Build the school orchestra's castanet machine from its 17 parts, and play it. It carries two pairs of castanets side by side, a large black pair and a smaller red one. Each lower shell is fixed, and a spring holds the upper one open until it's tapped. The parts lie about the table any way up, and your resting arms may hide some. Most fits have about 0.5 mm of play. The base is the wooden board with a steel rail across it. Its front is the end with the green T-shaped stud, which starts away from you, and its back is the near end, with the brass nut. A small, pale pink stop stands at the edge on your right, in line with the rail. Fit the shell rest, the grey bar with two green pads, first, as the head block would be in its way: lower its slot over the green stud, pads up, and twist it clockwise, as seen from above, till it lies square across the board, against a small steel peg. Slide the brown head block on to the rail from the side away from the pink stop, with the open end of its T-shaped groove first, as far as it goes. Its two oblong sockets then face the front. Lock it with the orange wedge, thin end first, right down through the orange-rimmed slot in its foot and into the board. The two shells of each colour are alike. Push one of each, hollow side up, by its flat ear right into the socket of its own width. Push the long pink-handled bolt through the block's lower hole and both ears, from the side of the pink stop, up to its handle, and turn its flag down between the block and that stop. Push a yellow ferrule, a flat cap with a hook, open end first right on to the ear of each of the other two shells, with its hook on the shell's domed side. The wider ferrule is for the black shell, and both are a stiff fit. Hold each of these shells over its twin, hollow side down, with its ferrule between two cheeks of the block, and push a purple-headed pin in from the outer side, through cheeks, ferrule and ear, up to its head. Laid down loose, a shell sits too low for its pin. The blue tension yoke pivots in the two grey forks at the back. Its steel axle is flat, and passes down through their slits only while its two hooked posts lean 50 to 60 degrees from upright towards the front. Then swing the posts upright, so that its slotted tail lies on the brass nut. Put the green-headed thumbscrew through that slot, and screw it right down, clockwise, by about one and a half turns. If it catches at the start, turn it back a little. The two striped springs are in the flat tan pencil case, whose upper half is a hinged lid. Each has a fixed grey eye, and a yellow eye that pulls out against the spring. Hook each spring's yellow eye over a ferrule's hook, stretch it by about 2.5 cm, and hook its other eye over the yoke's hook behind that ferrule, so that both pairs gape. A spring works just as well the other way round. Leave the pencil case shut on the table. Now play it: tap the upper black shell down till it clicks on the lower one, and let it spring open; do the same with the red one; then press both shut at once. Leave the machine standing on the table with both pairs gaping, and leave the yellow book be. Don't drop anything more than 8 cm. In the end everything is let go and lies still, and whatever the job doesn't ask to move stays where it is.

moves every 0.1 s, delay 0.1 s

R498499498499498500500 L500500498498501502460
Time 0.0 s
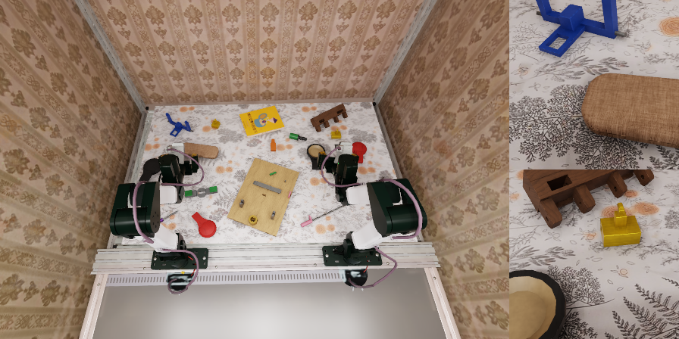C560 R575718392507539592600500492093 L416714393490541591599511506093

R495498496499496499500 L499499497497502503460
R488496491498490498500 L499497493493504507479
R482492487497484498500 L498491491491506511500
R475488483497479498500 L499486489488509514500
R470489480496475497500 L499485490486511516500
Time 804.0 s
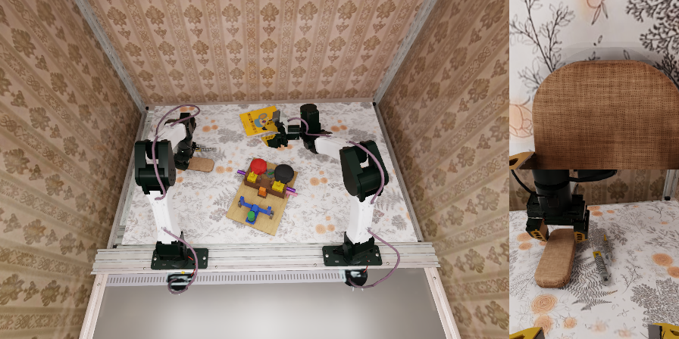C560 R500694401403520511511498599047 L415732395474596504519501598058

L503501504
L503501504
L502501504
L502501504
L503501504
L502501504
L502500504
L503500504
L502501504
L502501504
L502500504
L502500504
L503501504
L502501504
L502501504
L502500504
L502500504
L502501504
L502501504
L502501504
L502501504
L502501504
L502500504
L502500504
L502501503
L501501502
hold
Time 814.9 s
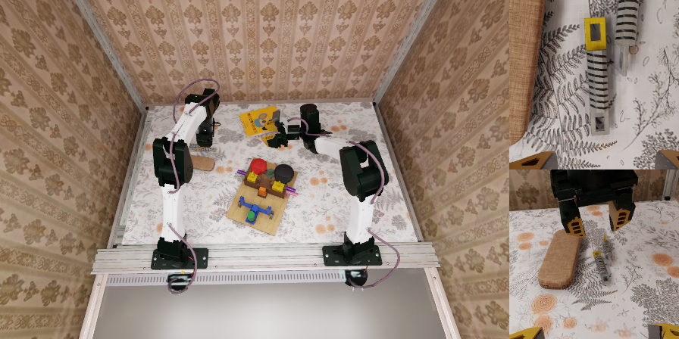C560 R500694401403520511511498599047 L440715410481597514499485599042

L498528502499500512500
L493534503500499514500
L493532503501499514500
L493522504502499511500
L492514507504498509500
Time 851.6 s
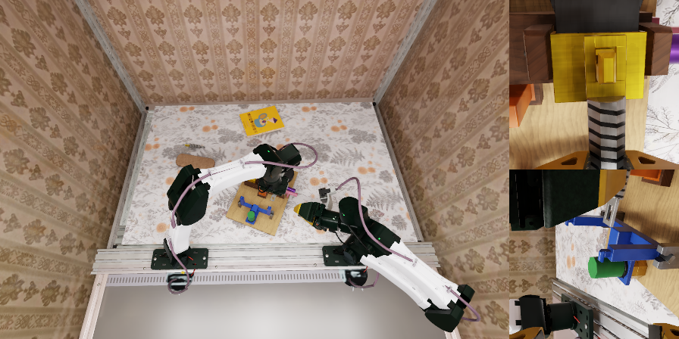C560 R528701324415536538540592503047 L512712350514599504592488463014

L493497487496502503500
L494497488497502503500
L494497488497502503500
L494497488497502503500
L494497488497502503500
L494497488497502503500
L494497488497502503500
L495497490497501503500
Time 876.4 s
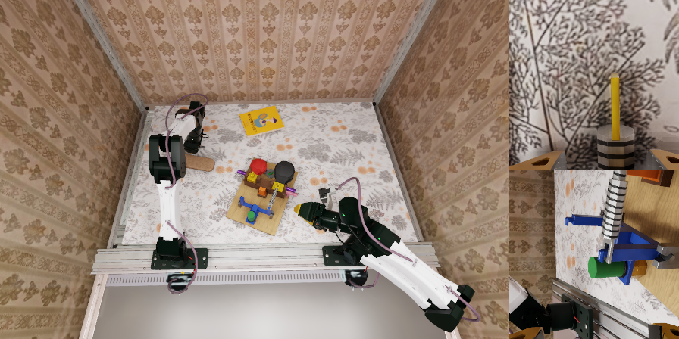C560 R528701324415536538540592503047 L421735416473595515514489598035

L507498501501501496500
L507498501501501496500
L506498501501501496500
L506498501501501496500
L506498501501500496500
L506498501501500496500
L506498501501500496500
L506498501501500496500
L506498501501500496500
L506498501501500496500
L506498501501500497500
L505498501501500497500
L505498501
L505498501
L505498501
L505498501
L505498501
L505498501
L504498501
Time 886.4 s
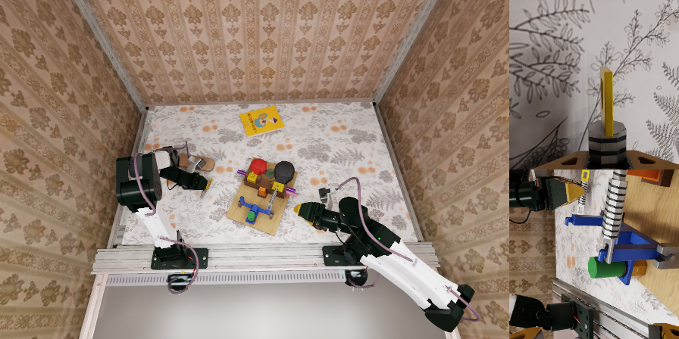C560 R528701324415536538540592503047 L443734365568573497569434471014

L502503496499500497490
L502502497499500497490
L502501497
L502501498
L501501498
L501501498
L501501498
L501501497
L501501498
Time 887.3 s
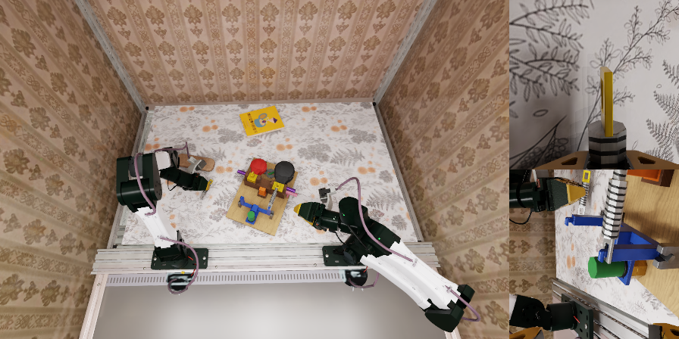C560 R528701324415536538540592503047 L443734365569572497569433471014

L501501498
L502501497
L502501497
L501501498
L501501498
L501501498
L501501498
L501501498
L501501498
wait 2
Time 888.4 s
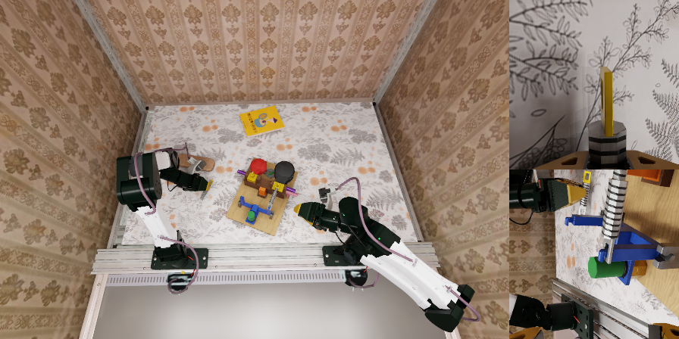C560 R528701324415536538540592503047 L444734364570571497568432471014

hold
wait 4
L500500500500500500517
L500500500500500500517
L500500500500500500514
L499502500
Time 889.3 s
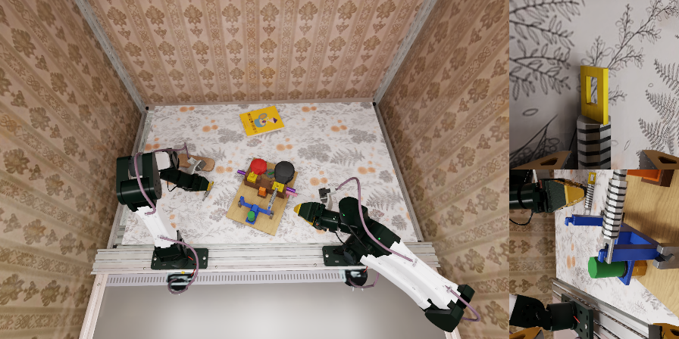C560 R528701324415536538540592503047 L444734364572570497566430472029

L499502500
L499502500
L499502500
L499502500
L499502500
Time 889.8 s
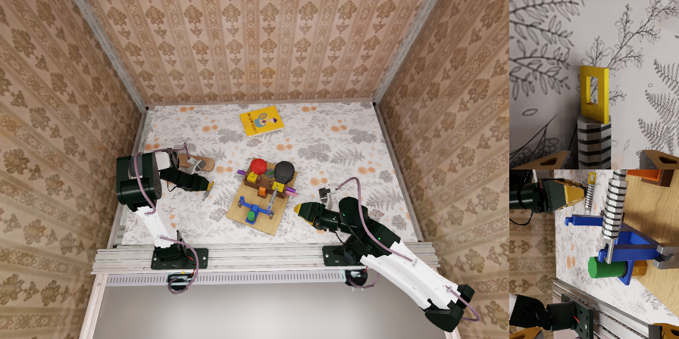C560 R528701324415536538540592503047 L444734364572570497566430472029

L498502500
L498502500
L498502500
L498502500
L498502500
L498502500
L499502500
L499502500
L498502500
L498502500
L497501501
L495499501
L490493501
L484488501
L478479501500501504500
L476471501500501505500
L483468498501504509512
L489467494502505512512
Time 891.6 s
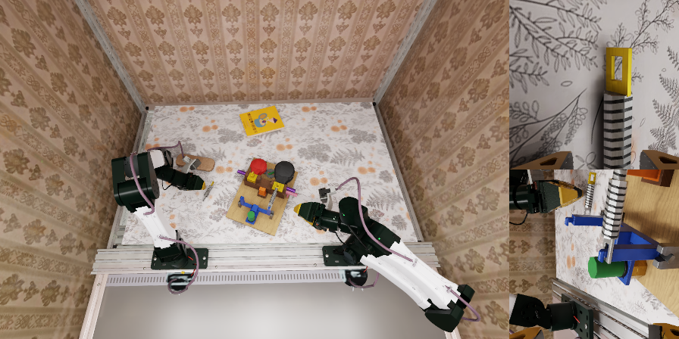C560 R528701324415536538540592503047 L438732364569572497569433471032

L497469491504506517506
L501472492506505521500
L505476491507503523500
L504480488507500523500
L501485488509496522500
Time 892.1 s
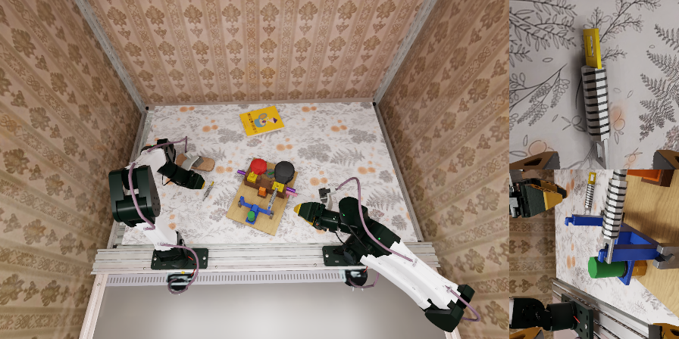C560 R528701324415536538540592503047 L438723362551586498578453459041

L500486493512494522500
L500485496515492521500
L500483499518490519500
L499483501519489516500
L498483503520488514500
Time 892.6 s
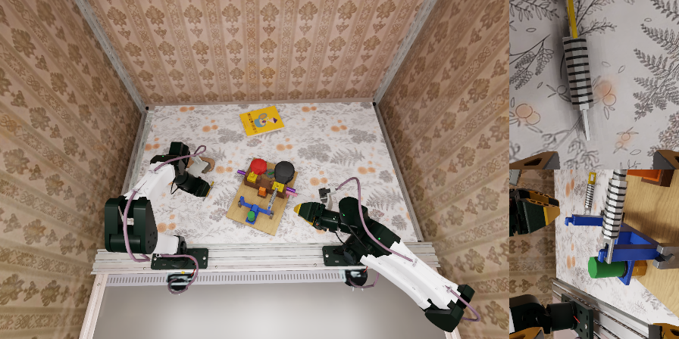C560 R528701324415536538540592503047 L442719355528595511586480454041

L497485507517488510500
L496487508515489507500
L495489510511491504500
L497490510508493502500
L498489510507494500500
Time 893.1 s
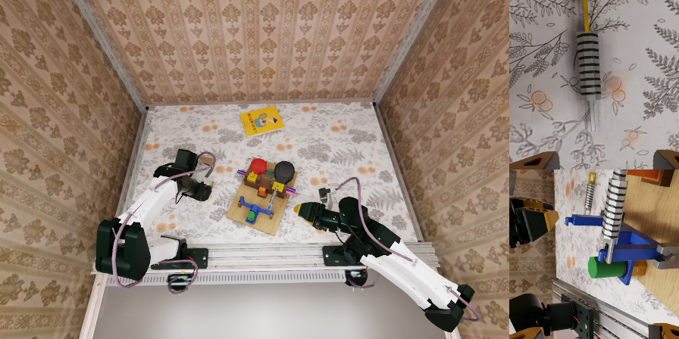C560 R528701324415536538540592503047 L442717354516596525590496457041

L499489509507495500500
L500489508506496500500
L500489508506496500500
L500489508506497499500
L501489508506497499500
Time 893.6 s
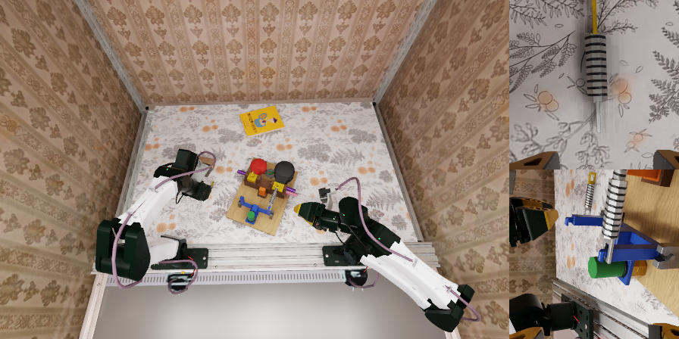C560 R528701324415536538540592503047 L441717354514596526591497459041

L501490507506497499500
L501489507506497499500
L501489507506497499500
L500489507506497499500
L501489507506497499500
L501489507506497499500
L501489507506497499500
L501489507506497499500
L501489507506497499500
L500491507505497499500
L500494506504498500500
L500496504
L500497503
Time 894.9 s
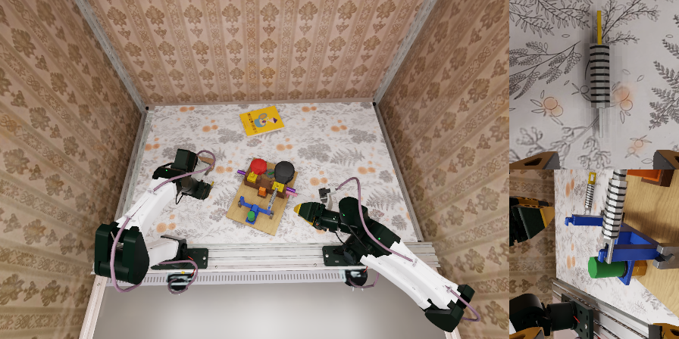C560 R528701324415536538540592503047 L442715355514594530592498460041

L500497503
L500497503
L500497503
L500497503
L500497503
L500497503
L501500504500499500466
L503502506499500500466
L506509511496500502484
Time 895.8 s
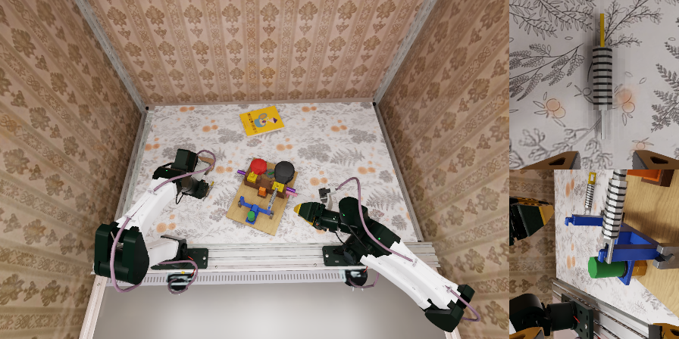C560 R528701324415536538540592503047 L441715355514594530592499461014

L509516515493500503500
L511520519491500504500
L511519521493500503500
L508519519495500502500
L506519514497500502500
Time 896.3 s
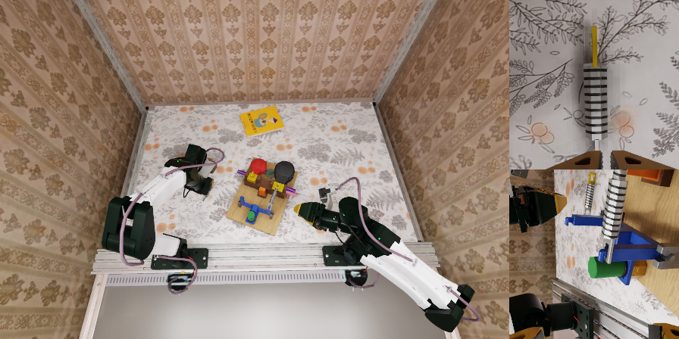C560 R528701324415536538540592503047 L445723360510597520592499460004

L504514509
L503512507
L501513505
L500515502
L499517498497500501500
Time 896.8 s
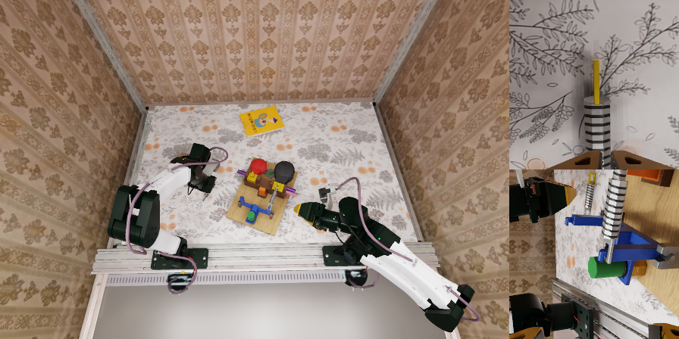C560 R528701324415536538540592503047 L446727364510597521592499460004

L497519495496500501500
L497519494495500501500
L496518494495499501500
L496517494496499501500
L496516493496500501500
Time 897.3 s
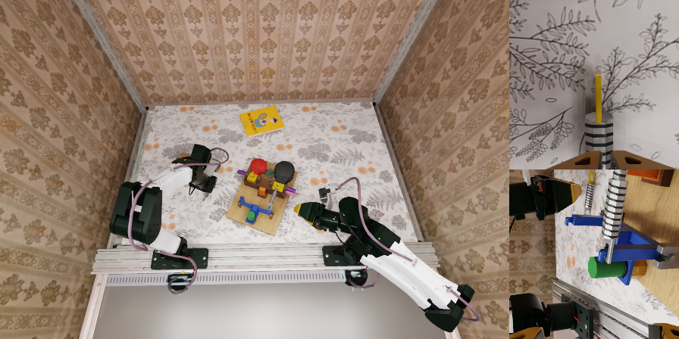C560 R528701324415536538540592503047 L446729365510597522592499460004

L496516492495500501500
L496514493495500501500
L497513493495500501500
L497513492495500501500
L497512491495500501500
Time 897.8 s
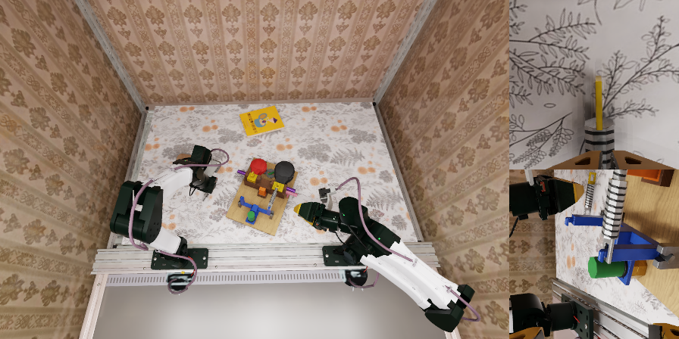C560 R528701324415536538540592503047 L446730365510597523592500460004

L496512491495500502500
L496512491494500502500
L496512491495500501500
L496512492495499501500
L496512492495500501500
L496511492495500501500
L496511491495500501500
L497511491494500502500
L497511491494500501500
L496511491495500501500
L496511492495500501500
L497511491495500501500
L497511491495500501500
L496511491495500501500
L496511492495500501500
L496511492495500501500
L497511492495500501500
L497511491495500501500
L497511491495500501500
L497511492495500501500
L497511492495500501500
L496511492495500501500
L496511492495500501500
L497511492495500501500
L497511491495500501500
L497511491495500501500
L496511492495500501500
L496511492495500501500
L497511492495500501500
L497511491495500501500
L497511491495500501500
L496511492495500501500
L496511492495500501500
L497511492495500501500
L497511491495500501500
L497511491495500501500
L496511492495500501500
L496511492495500501500
L496511492495500501500
L495511493495500501500
L493511493495500501500
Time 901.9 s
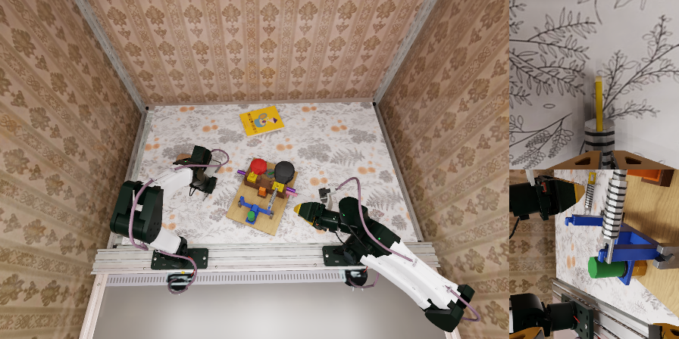C560 R528701324415536538540592503047 L446731365510597523592500460004

L492509494495500501500
L492508496496500501500
L492508496496501501500
L492507496496502501500
L492507497496502501500
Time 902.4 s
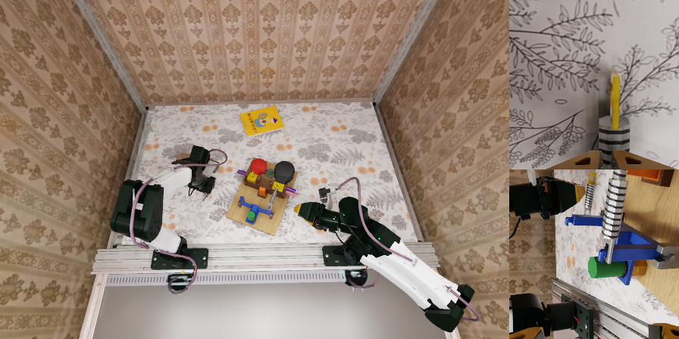C560 R528701324415536538540592503047 L444732365509597522593500462004

L493506497496503501500
L493506497496503500500
L493505498497503500500
L494505498497503500500
L495505498497503500500
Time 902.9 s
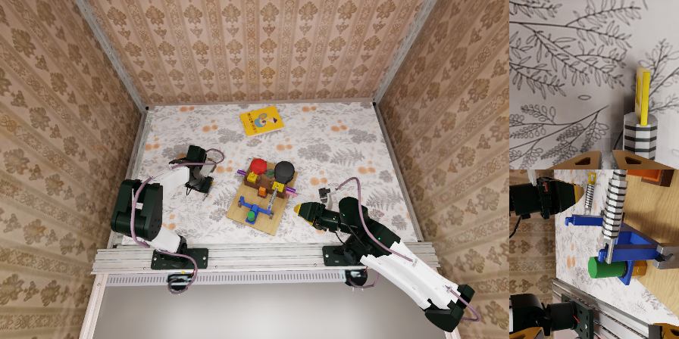C560 R528701324415536538540592503047 L441732366508597521593500463004

L497505498497503500500
L497505498497503500500
L499504498497503499500
L499504498497502499500
L499504498497502499500
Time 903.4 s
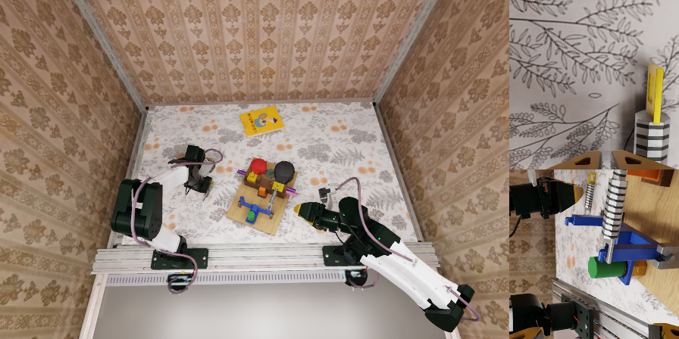C560 R528701324415536538540592503047 L440732366508597521593501462004

L500504498497502499500
L500504498497502499500
L500504498497502499500
L501503498497502499500
L501503498497503499500
L501502498498502499500
L501501499498502499500
L501501499498502499500
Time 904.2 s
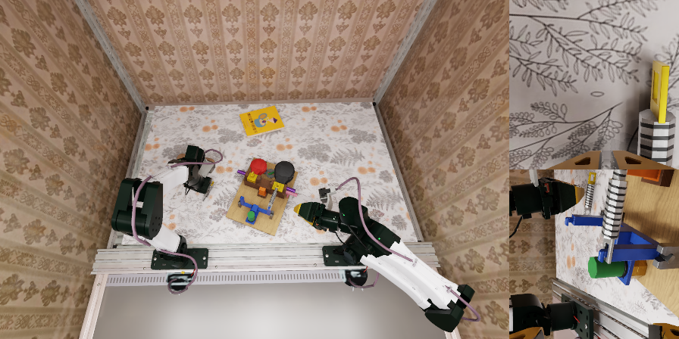C560 R528701324415536538540592503047 L440733366507598520592501462004

L501501499498502499500
L501501499
L501501499
L501501499
L502500499
L502499499
L502498500
L502498501
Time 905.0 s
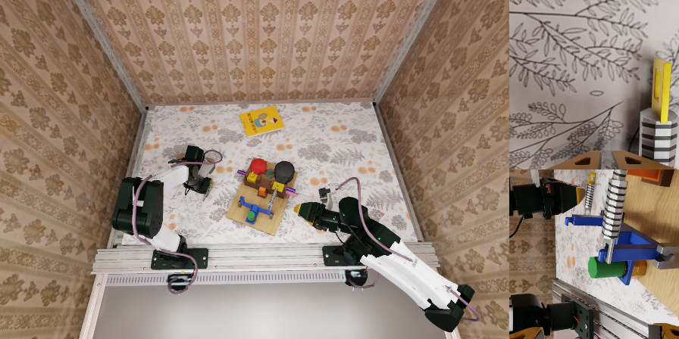C560 R528701324415536538540592503047 L440734365508598519592500461004

L503498501
L503498500
L504497500
L506497499
L508497498
L509497497
L510497497
L510496496
L509497496
L509497496
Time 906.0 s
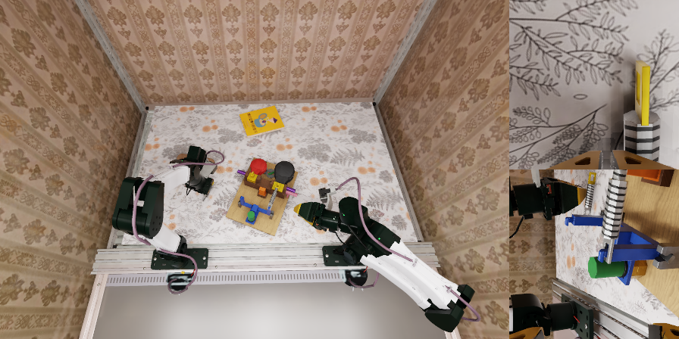C560 R528701324415536538540592503047 L442734365508598519591500459004

L509497495
L509497495
L509497495
L508497494
L508497494
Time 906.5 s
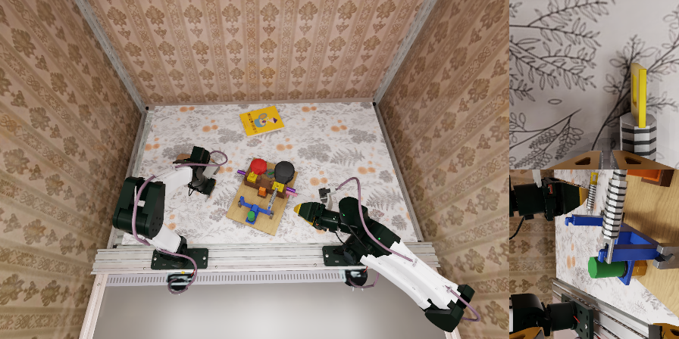C560 R528701324415536538540592503047 L445734364509598518591499459004

L507497494
L507497494
L506497494
L506497494
L505497494
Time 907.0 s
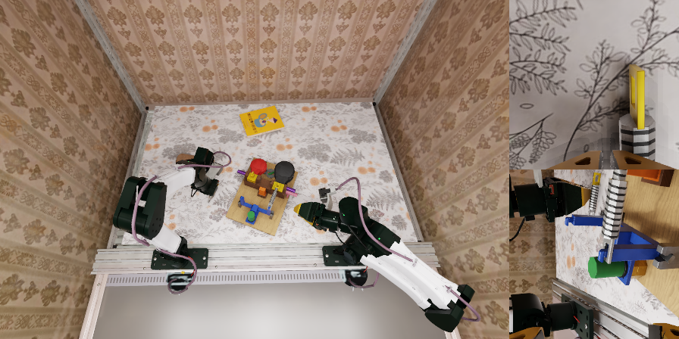C560 R528701324415536538540592503047 L448734363510598518591498458004

L504497494
L502497495
L501497495
L500497496
L500497496
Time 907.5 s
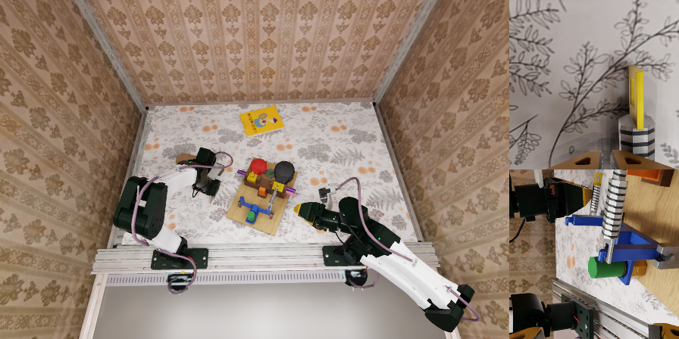C560 R528701324415536538540592503047 L449734363510598518591498459004

L499497496
L500497496
L500497496
L499497496
L499497496
L499497496
L499497496
L499497496
L499497496
L498499496
L497501496
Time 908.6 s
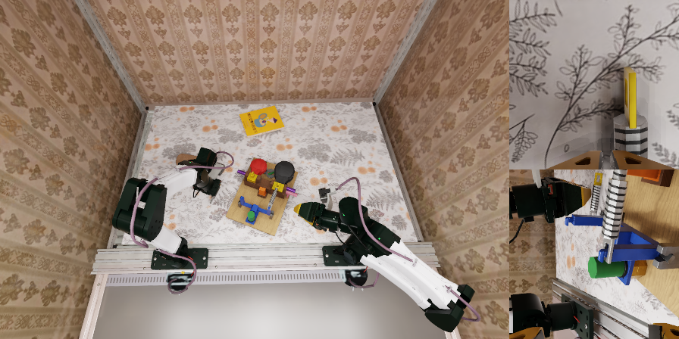C560 R528701324415536538540592503047 L450733363511598519591498460004

L496503496
L496503495
L497502495
L497501496
L498499496
L498498497499498501500
L500497497
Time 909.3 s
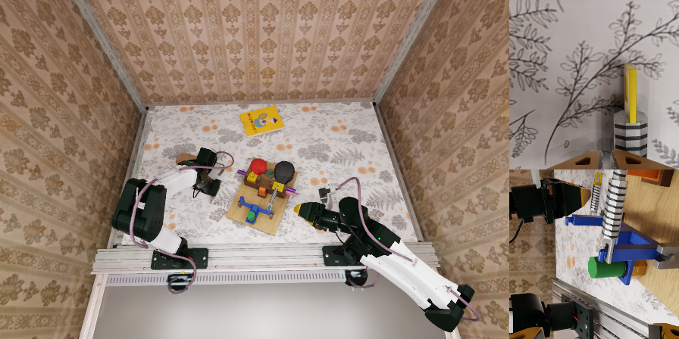C560 R528701324415536538540592503047 L450733362510598519592498460004

L501496498
L503496498
L504496499
L505497499
L505497500
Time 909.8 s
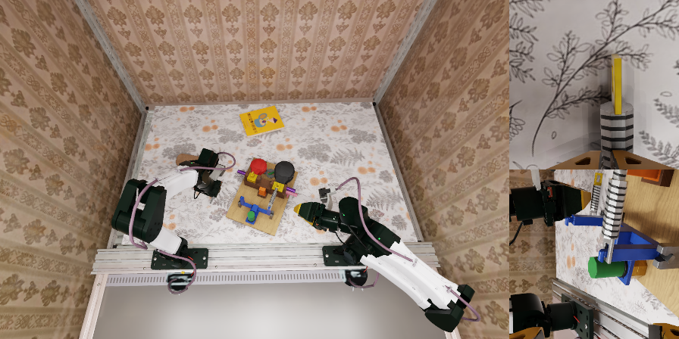C560 R528701324415536538540592503047 L451732361510598518592498461004

L504498500
L504498501
L502499501
L501500502
L500502502
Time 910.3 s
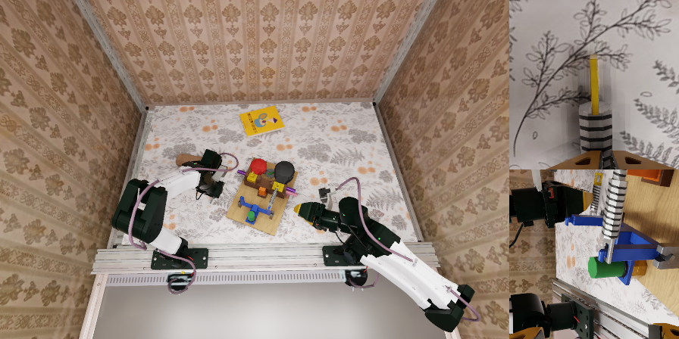C560 R528701324415536538540592503047 L453732360510598518592498461004

L500503502
L499504501
L499505501
L499505502
L499506502
L499506501
L499506501
L499506501
L499506501
L499506501
L499505501
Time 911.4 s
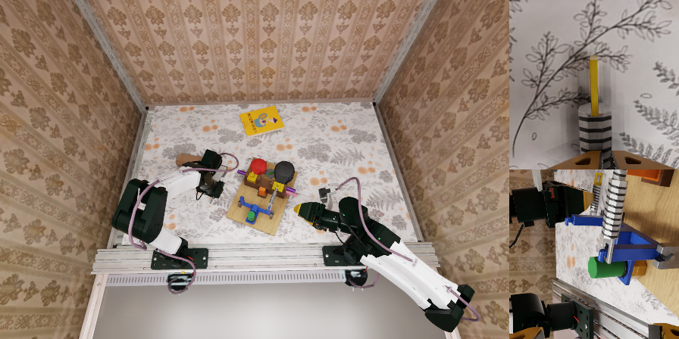C560 R528701324415536538540592503047 L453733360509598518592498462004

L499505501
L499505501
L499505500
L499505500
L499505499
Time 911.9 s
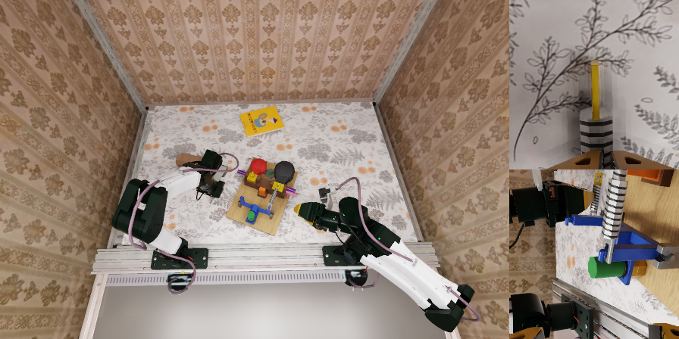C560 R528701324415536538540592503047 L453733360509598519592499462004

L499505499
L499505499
L499505499
L498505499
L498505499
L496504500
L495504501
L494504501
L493504501
L492504502
L491504502
L490504503
L488504503
L487504504
L487504504
L487504503499500502500
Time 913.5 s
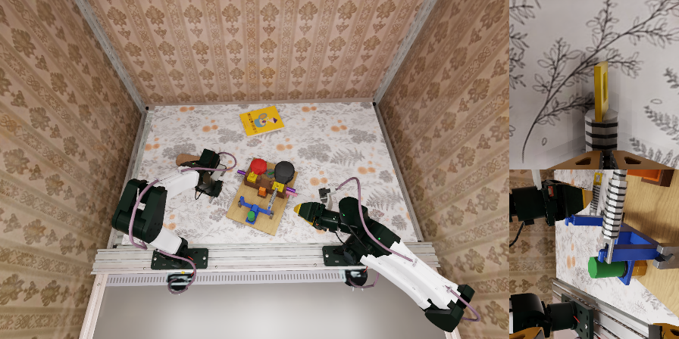C560 R528701324415536538540592503047 L452733361511598519593497463004

L489503502
L488503502
L490502501
L491502500
L491502500
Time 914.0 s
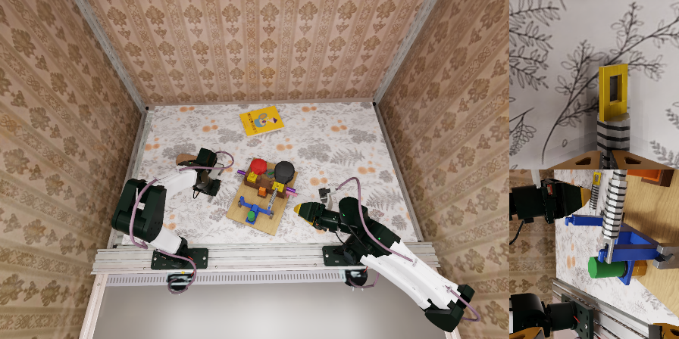C560 R528701324415536538540592503047 L450733362510598520593498463004

L491502500
L493502499
L493502499
L494502498498502502500
L494502498498502502500
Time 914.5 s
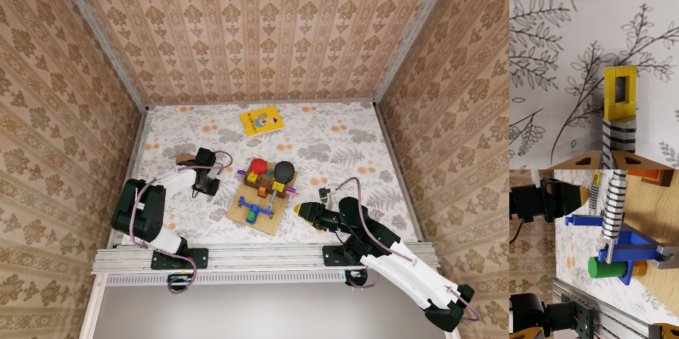C560 R528701324415536538540592503047 L449733363510597520593498464004

L495502498
L495502498
L495502498
L496502498
L496502498
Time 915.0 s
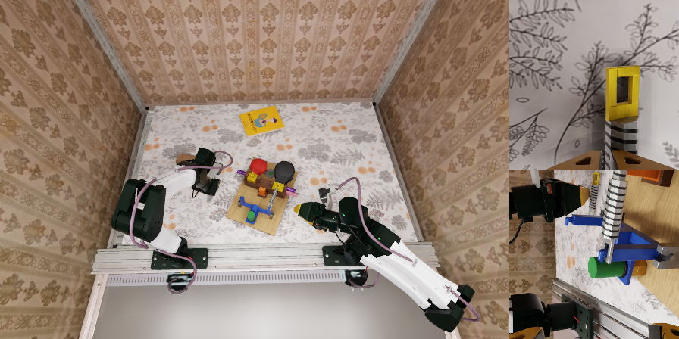C560 R528701324415536538540592503047 L448733363509597520593499463004

L497502497
L499502496
L500501496
L500499497
L500499497
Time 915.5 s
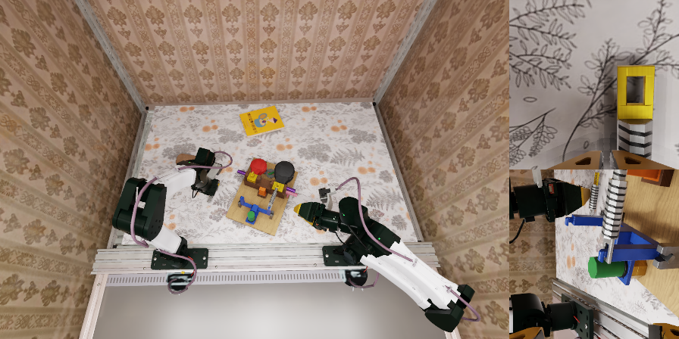C560 R528701324415536538540592503047 L447733363508598520593500463004

L500499497
L500499497
L500499497
L500499497
L501499497
L501498498
L501498498
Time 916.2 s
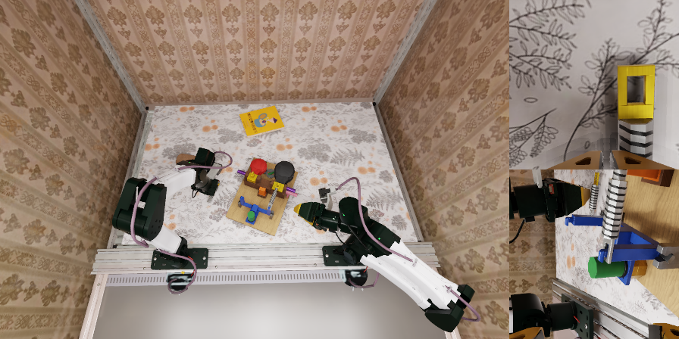C560 R528701324415536538540592503047 L447734363508598520593500463004

L501498498
L501498498
L501498499
L501498499
L501498500
L501498500
L501498500
L501497501
L501495500
L500492501
L500488501
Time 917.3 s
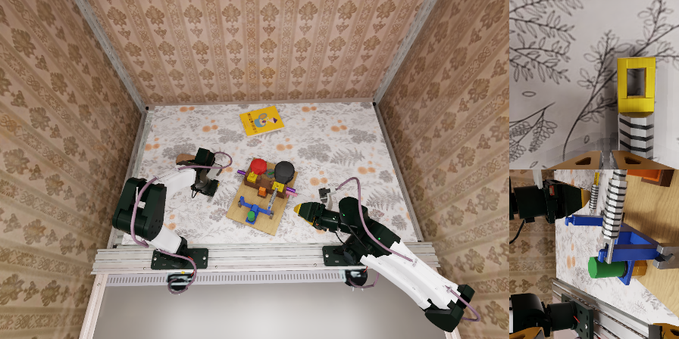C560 R528701324415536538540592503047 L447734362507598518593500462004

L502484501
L504481502
L508479502502499498536
L512478501503499498536
L512481500502498498518
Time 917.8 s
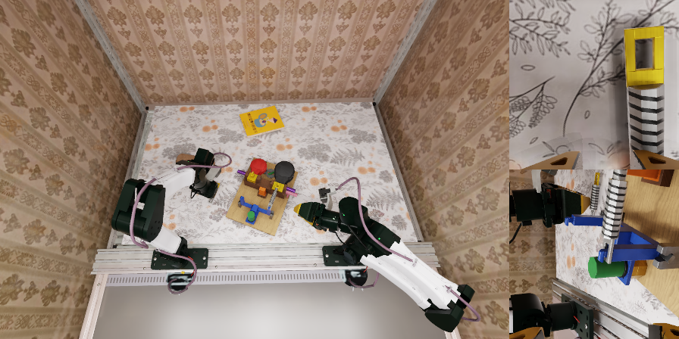C560 R528701324415536538540592503047 L446733360506599515593500462030

L512484499502498499500
L509487503503497499500
L507489506504497498500
L506492508504497498500
L506495509505497498500
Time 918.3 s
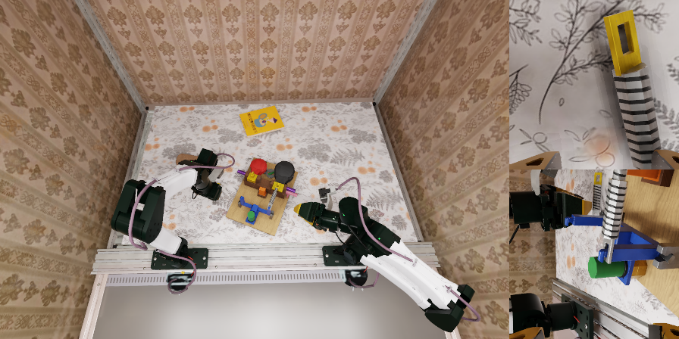C560 R528701324415536538540592503047 L448732358506599512592499462039

L506498510505498498500
L506501510504498498500
L505504509504498498500
L505507508503498499500
L504506506503498499500
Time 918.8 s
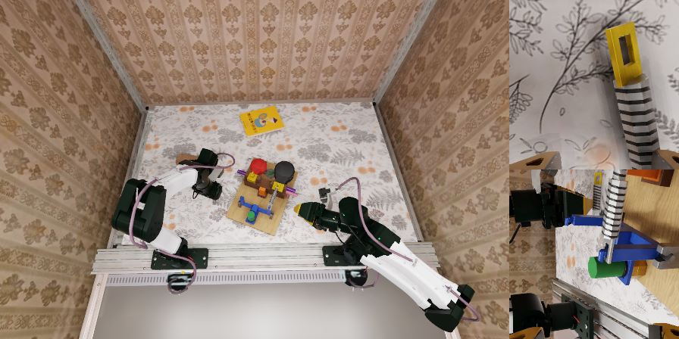C560 R528701324415536538540592503047 L449733359506599514593499462039

L504507505502498499500
L504509506502498499500
L504510506502498499500
L504511506502498499500
L504511506502498499500
L504511506502498499500
L504511506502498499500
L504511506502498499500
L504511506502498499500
L504511506502498499500
L504511506502498499500
L504511506502498499500
L504511506502498499500
L504511506502498499500
L504511506503498499500
L504511506502498499500
L504511506502498499500
L504510506502498499500
L503510505
L502508504
L501507503501499500500
L499506502
L498505501
L497504501
L497504501
L496504501
L495504501
L494504501500500500500
L493504501
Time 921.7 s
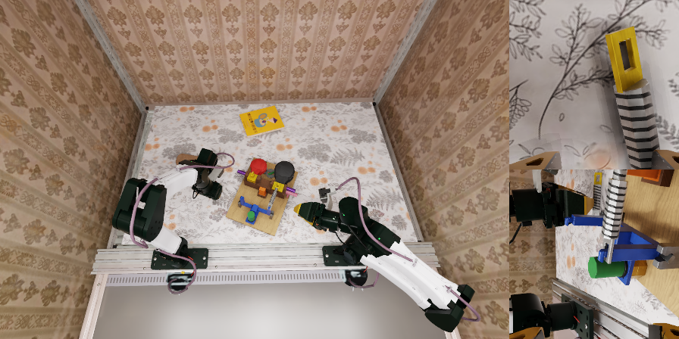C560 R528701324415536538540592503047 L449733359507599513593498462039

L492504502
L492504501
L492504501
L493504501
L494504500
